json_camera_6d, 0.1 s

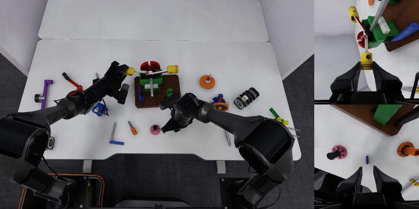R 88 87 839, -1 39 92, 86 -46 21, 30. L -128 -130 802, 49 -57 65, -28 61 74, 32. Camera 849, 2 -39 -92
{"right": {"position": [0.088, 0.087, 0.839], "rotation": [-0.506, -0.797, 0.330, 0.863, -0.462, 0.206], "gripper": 0.030}, "left": {"position": [-0.128, -0.130, 0.802], "rotation": [0.822, 0.553, -0.136, -0.284, 0.605, 0.744], "gripper": 0.032}}

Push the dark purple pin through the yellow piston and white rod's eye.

{"right": {"position": [0.088, 0.087, 0.840], "rotation": [-0.505, -0.797, 0.331, 0.863, -0.461, 0.207], "gripper": 0.031}, "left": {"position": [-0.128, -0.130, 0.802], "rotation": [0.821, 0.554, -0.136, -0.284, 0.605, 0.744], "gripper": 0.000}}
